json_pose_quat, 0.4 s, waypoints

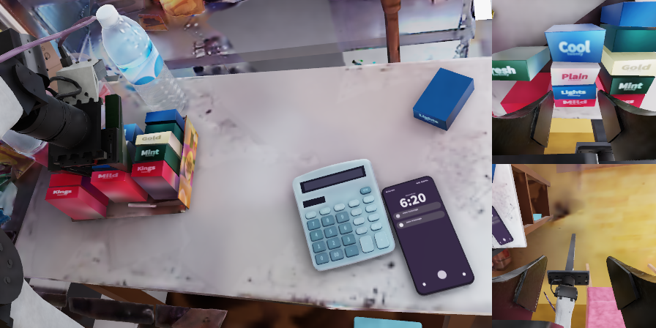R 280 -356 313, 46 1 -89, -1 -100 -2, 87. L 321 447 86, 29 1 -96, 10 -99 2, 63. Camera 5 2 699, 44 31 -84, 14 -95 -27
{"right": {"position": [0.280, -0.356, 0.313], "rotation": [0.008, -0.971, 0.008, -0.237], "gripper": 0.087}, "left": {"position": [0.321, 0.447, 0.086], "rotation": [0.003, 0.988, 0.051, 0.149], "gripper": 0.063}}

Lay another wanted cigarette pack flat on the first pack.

{"left": {"position": [0.329, 0.449, 0.088], "rotation": [-0.007, 0.985, 0.054, 0.164], "gripper": 0.062}}
